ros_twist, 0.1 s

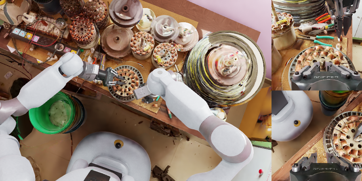R 423 -42 99, -15 17 -97, 74 67 0, 23. L 471 59 80, 14 -76 -64, -98 -17 0, 15. Camera 295 -47 1351, 12 3 -99, 33 -94 1

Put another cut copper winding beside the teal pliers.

right_twist: {linear: {x: 0.020, y: 0.093, z: -0.004}, angular: {x: -0.17, y: -0.12, z: 0.15}}
right_gripper: {position: 0.023}
left_twist: {linear: {x: 0.000, y: 0.000, z: 0.000}, angular: {x: 0.00, y: 0.00, z: 0.00}}
left_gripper: {position: 0.000}
